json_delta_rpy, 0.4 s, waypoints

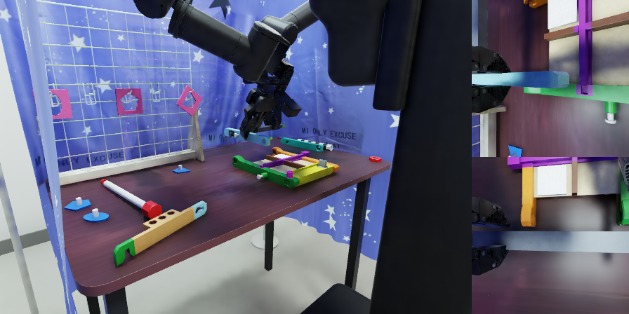R 401 -146 114, 0 -5 -100, 100 1 0, 26. L 327 38 114, 51 1 -86, -1 100 0, 16. Camera -332 594 281, 76 -59 -27, -61 -79 -1

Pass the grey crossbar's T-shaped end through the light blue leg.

{"right": {"position": {"x": 59.8, "y": 38.1, "z": -38.9}, "rotation": {"roll": 0.0, "pitch": 0.0, "yaw": 0.5}, "grip": 0.00}, "left": {"position": {"x": 58.4, "y": 37.8, "z": -38.4}, "grip": 0.00}}
